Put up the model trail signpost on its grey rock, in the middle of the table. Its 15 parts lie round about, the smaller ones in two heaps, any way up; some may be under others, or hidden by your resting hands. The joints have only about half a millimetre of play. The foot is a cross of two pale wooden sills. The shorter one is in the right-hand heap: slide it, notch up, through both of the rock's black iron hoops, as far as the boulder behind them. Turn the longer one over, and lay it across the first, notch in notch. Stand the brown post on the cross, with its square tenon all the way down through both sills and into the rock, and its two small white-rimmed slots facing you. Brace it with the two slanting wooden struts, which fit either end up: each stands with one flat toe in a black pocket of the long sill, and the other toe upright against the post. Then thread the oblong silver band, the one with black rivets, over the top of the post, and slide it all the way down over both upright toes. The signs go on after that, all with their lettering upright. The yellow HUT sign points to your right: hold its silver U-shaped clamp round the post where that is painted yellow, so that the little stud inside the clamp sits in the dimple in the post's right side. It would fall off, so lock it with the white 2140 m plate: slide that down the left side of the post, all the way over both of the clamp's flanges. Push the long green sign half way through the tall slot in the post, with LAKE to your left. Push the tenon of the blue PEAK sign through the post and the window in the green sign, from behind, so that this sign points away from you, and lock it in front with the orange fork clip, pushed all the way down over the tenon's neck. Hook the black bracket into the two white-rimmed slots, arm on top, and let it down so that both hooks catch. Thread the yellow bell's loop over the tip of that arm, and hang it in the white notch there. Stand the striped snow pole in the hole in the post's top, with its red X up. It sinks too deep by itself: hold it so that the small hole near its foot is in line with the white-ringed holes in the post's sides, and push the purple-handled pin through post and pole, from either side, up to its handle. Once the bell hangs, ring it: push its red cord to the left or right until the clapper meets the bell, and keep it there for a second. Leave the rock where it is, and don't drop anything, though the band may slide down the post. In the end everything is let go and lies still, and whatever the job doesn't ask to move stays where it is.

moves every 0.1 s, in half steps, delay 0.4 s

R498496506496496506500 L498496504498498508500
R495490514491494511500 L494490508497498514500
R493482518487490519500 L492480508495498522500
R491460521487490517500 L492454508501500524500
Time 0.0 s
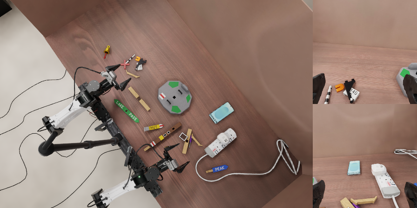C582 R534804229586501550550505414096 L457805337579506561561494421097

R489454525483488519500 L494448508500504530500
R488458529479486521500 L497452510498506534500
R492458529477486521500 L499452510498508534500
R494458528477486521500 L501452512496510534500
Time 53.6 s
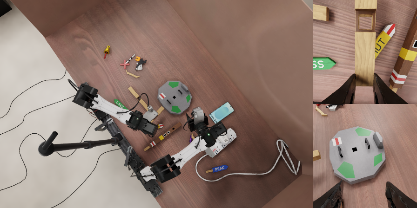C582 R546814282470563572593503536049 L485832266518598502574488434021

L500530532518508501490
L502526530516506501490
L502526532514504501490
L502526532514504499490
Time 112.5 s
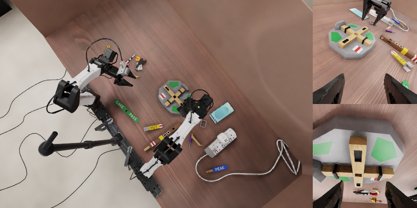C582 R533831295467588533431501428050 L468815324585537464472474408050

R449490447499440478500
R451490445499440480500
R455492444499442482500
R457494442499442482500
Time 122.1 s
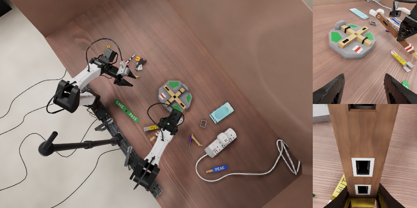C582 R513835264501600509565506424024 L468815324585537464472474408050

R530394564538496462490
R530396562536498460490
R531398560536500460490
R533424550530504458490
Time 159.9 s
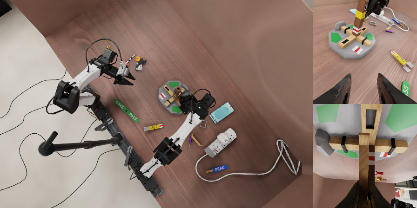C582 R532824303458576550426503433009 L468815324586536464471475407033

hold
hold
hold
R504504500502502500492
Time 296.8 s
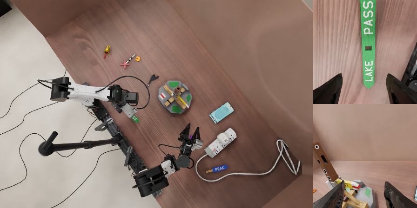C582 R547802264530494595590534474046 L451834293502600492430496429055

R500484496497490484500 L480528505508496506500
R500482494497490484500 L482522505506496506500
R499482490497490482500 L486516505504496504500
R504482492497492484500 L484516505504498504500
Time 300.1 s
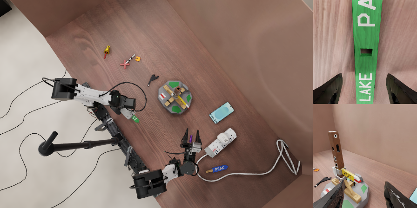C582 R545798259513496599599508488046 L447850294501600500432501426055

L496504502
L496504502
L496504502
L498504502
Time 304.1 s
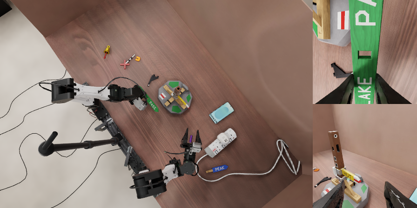C582 R545798259513496599599508488046 L481838312557579521443557441025

L516446567539492476490
L508442568539490478490
L504438568541488480490
L496438566541486482490
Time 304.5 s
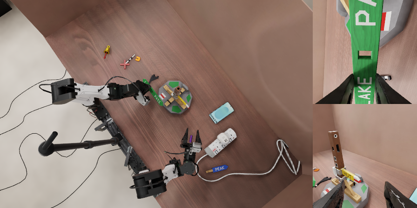C582 R545798259513496599599508488046 L490829322572561532458576450025

L489438563541484482490
L493432556541482482490
L501428548539482482490
L521426525537484484490
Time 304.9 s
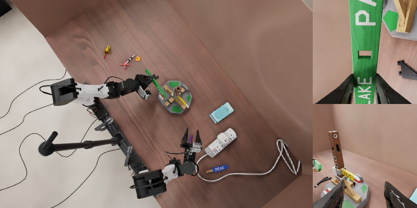C582 R545798259513496599599508488046 L493818332579538547476591466025

L536426504533486484490
L536446496526486491490
L530458494520488493490
L518474499514486495490
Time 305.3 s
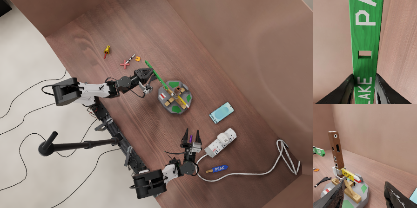C582 R545798259513496599599508488046 L494805340579514559493599485025

L512476501508490496490
L510472501506494494490
L510466503504496492490
L512468499504498492490
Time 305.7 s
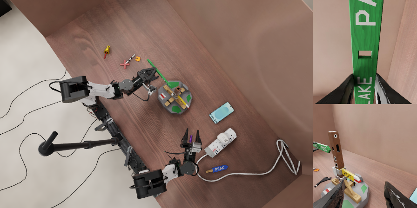C582 R545798259513496599599508488046 L498801340577504564497600497025

L514470499504500492490
L514470497502500492490
L512476499502500494490
L506486498
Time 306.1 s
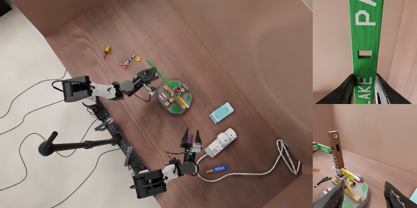C582 R545798259513496599599508488046 L497802340574503567496600499025

L502494500
hold
hold
L502498496
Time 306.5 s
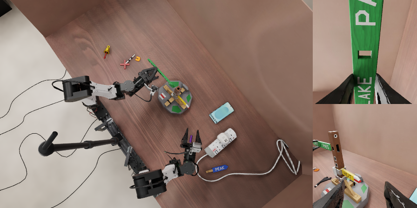C582 R545798259513496599599508488046 L499798340574500567499600500025

L504498494
L506498492
L506500494
L506504496
L504506496
L502506498
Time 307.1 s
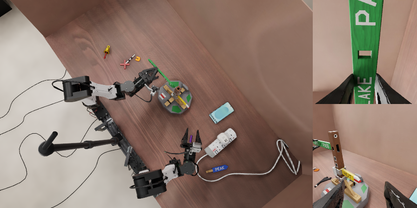C582 R545798259513496599599508488046 L500798339574499567500600501025

L502504500
L502504500
L502504500
L500504500
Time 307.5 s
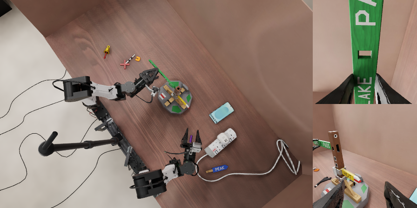C582 R545798259513496599599508488046 L500797338574499567500600501025

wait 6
L502504498
L502504498
L502502498
L502498498
L502498498
L502496498
L502496498
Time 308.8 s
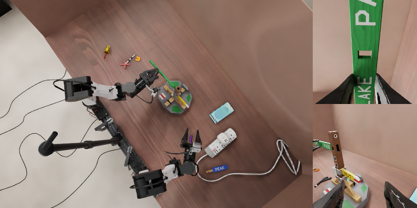C582 R545798259513496599599508488046 L501798338574500567499600501025

L502496498
hold
L502498498
hold
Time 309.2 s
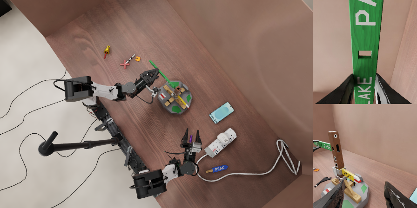C582 R545798259513496599599508488046 L501798338574500567499600501025

hold
L502500498
hold
L502498498
L502498498
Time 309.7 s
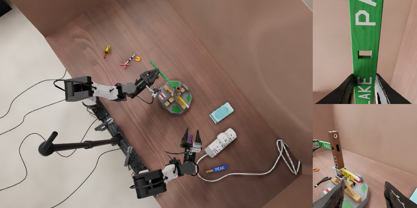C582 R545798259513496599599508488046 L501798337574500567499600501025

L504498496
L504500496
hold
hold
hold
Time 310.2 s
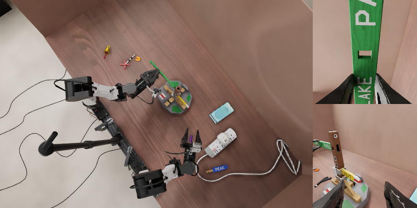C582 R545798259513496599599508488046 L502798337574500567500600501025

hold
L502498498500500500509
L504496496
L506496494502500502500
L506498494
L506502494
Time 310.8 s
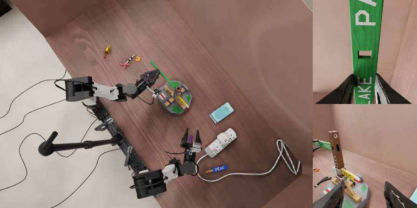C582 R545798259513496599599508488046 L502798336574500567500600501025

L506504494
L508504492
L508504492
L508506492
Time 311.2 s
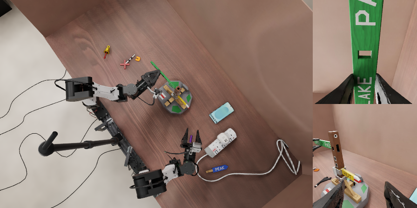C582 R545798259513496599599508488046 L503797335574499567500600502026

L508506492
L509504489
L509502489
L509500489
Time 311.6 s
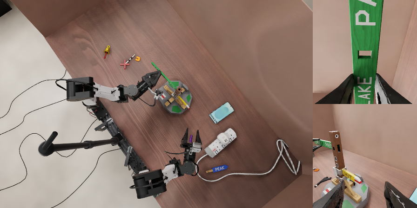C582 R545798259513496599599508488046 L504797334574499567500600502026

L511500487
L509500489
L509502489
L510502491
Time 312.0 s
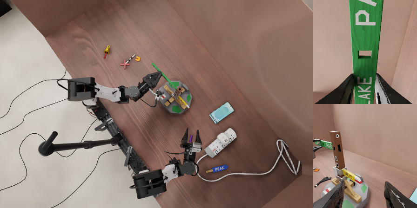C582 R545798259513496599599508488046 L505797333573499568499600502026

L510502491
L506502492
L506502494
L504502496
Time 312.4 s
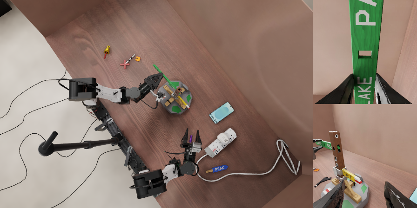C582 R545798259513496599599508488046 L507797331574499567499600502026

L504502496
hold
hold
hold
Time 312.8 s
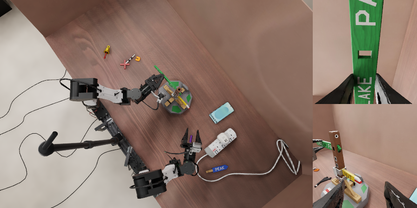C582 R545798259513496599599508488046 L508797330574499567499600502026

hold
L502502498
L506502496
L506500494
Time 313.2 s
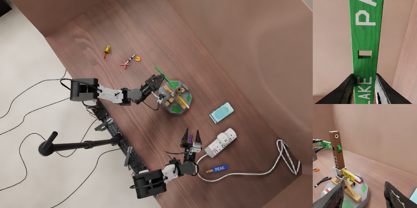C582 R545798259513496599599508488046 L508797329574499567499600502026

L506500494
L508502492
L509502489
L509502489
L509502489
L509500489
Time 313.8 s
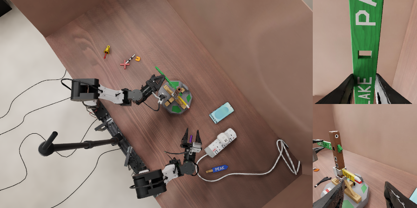C582 R545798259513496599599508488046 L509797328574499567499600502026

L509502489
L509502489
L509502489
L507502490
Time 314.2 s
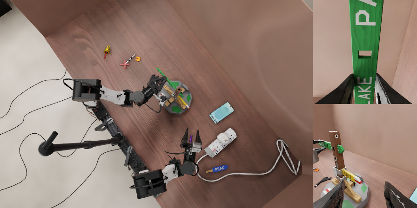C582 R545798259513496599599508488046 L511797326575499567499600502026

L508500492
L509500489
L509502489
L509502489
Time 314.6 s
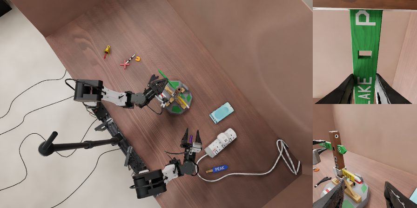C582 R545798259513496599599508488046 L513797324575499567499600502026

L508502492
L506500494
L506502496
hold
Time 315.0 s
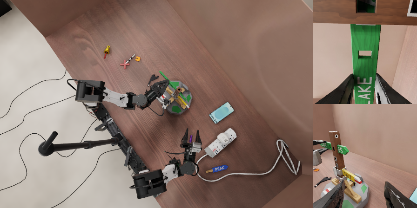C582 R545798259513496599599508488046 L515797322574499567499600502026

hold
hold
hold
L502500498498500502500
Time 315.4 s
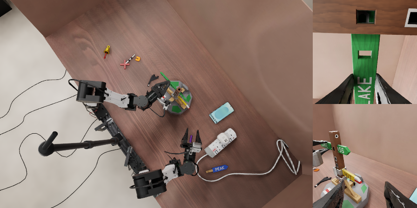C582 R545798259513496599599508488046 L516797321574499567499600502026

L504500496
L504498494
L504500494
L506500492
L509500489
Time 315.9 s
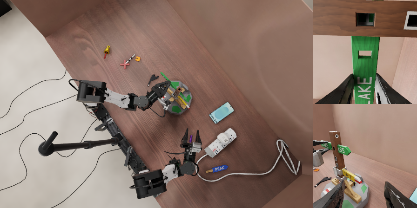C582 R545798259513496599599508488046 L516797321574500567499600502026

L511502487
L511502487
L511502487
L509502487
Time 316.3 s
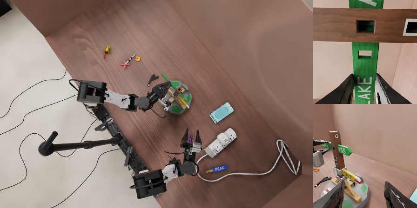C582 R545798259513496599599508488046 L517797320574500567498600502026

L509502489
L509500489
L509502489
L509502489
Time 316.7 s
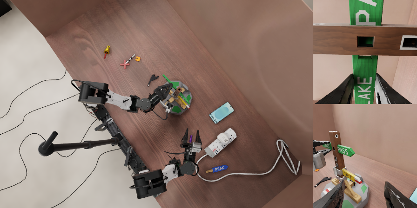C582 R545798259513496599599508488046 L519797317574500567498600502026

L508502492
L506500496
hold
hold
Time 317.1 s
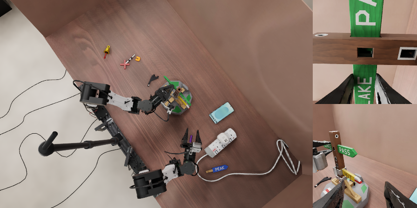C582 R545798259513496599599508488046 L521798316574500567498600502026

hold
hold
L500500498498500500524
L500500498498500500524
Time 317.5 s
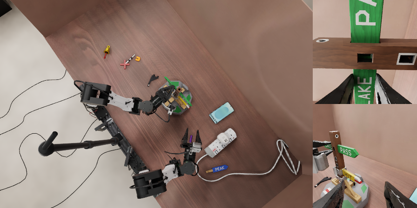C582 R545798259513496599599508488046 L522798315574500567498600502026

L500502500498500500513
hold
hold
hold
hold
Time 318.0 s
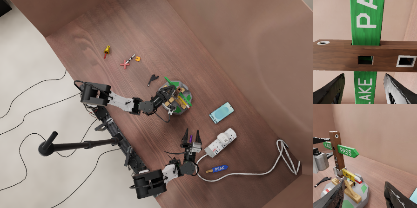C582 R545798259513496599599508488046 L522798315574500567498600501049

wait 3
R522512501498506508500 L486498499
R546524501495512516500 L474498495
R574522500493520518500 L467498488
R592508495495528512500 L463500480
R578496494496524502500 L469504482
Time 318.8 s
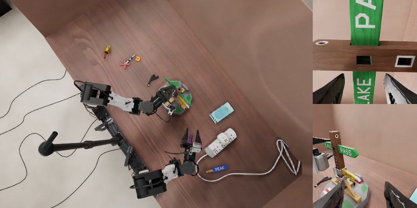C582 R545798259513496599599509488046 L522798315574501567498600501049

R580500492494526504500 L465506480
R586508489490528507500 L459506476
R585506487490528507500 L457504476
R589508483488532505500 L459496486494504494500
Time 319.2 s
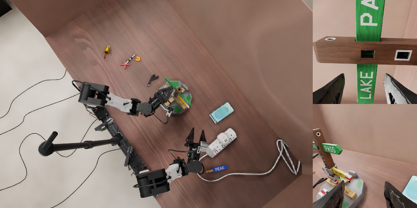C582 R554802259520502598596521480046 L519797312574501567498600501049

R593512479486532507500 L462490494489508489500
R583510479486530505500 L468486496489508487500
R583514473484530505500 L470488502485512483500
R586516469480532507500 L470488510481516479500
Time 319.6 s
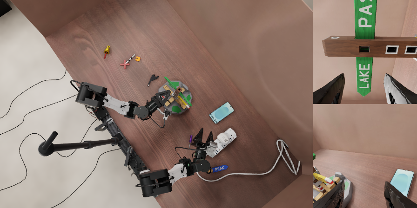C582 R565804258531509595590528468046 L515798308575501566498600501049

R573514472482526505500 L475488511483516479500
R574514468480528505500 L482482507479520475500
R576522462476528509500 L486486505475526475500
R562514468480524505500 L488492503481522481500
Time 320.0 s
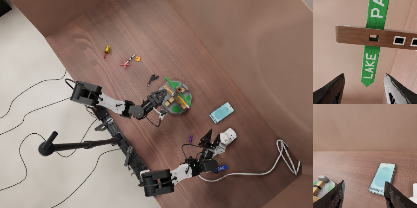C582 R577808255542520588582534453046 L511795308576500565505600495049

R562516460478524503500 L490490503477526479500
R562522456474526509500 L492494502475530479500
R567530444469528514500 L486488505468532474500
R565530438465528514500 L486488501466536474500
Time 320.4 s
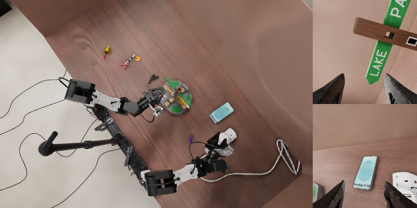C582 R587812250551534579571536439046 L508791310580496559517597483049

R556526433463526514500 L486492495465538476500
R550526431463524514500 L484494493465540478500
R542524428461522514500 L486500495463542480500
R534524426459520514500 L486506499463544482500
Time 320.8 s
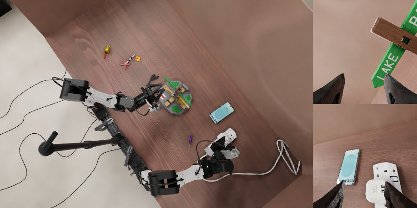C582 R594817244554550567558535427046 L507787312585492551528591468049

R526520424459518516500 L488516505461546488500
R520518423459516516500 L488524505460548492500
R512514419457514518500 L484526503458548496500
R506514420457512518500 L482528497458550498500
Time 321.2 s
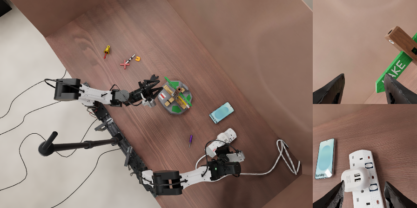C582 R599823234552570550544528415046 L504783315591488540533579448049

R501520418459510520500 L475530491456548500500
R499528416461508522500 L471532488456548502500
R500546422469508520500 L465534484454548505500
R502560432475508517500 L461534484454546505500
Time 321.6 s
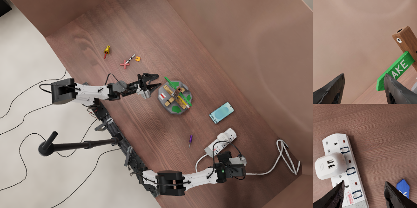C582 R598826223542585530533517407046 L503784321595490528528564428049

R501562450483506513500 L457534480452546507500
R504558464487502511500 L455536476453544511500
R505534478490500505500 L451538477451542513500
R507518488494498500500 L449538477451542511500
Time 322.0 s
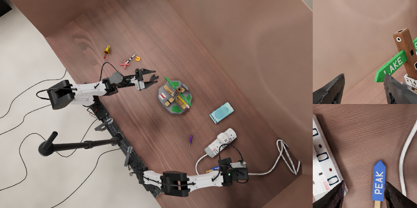C582 R596831211531594514526505404046 L498786325599493514516546413049

R508506492 L449550481451538515500
R508504494 L455556480453534517500
R506504494 L465552478461530516500
R506504494 L467548480465526514500
